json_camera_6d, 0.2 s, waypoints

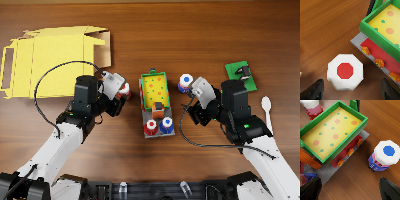R 130 -1 809, -54 -28 80, 69 -68 23, 64. L -104 -28 862, 46 -35 82, 79 58 -19, 64. Camera 917, 0 -31 -95
{"right": {"position": [0.130, -0.001, 0.809], "rotation": [-0.483, -0.674, -0.559, 0.692, -0.685, 0.227], "gripper": 0.064}, "left": {"position": [-0.104, -0.028, 0.862], "rotation": [0.404, -0.736, -0.543, 0.794, 0.577, -0.192], "gripper": 0.064}}

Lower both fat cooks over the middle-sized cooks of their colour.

{"right": {"position": [0.137, -0.057, 0.823], "rotation": [-0.491, -0.637, -0.594, 0.628, -0.732, 0.267], "gripper": 0.064}, "left": {"position": [-0.101, -0.034, 0.856], "rotation": [0.402, -0.724, -0.560, 0.789, 0.585, -0.190], "gripper": 0.063}}
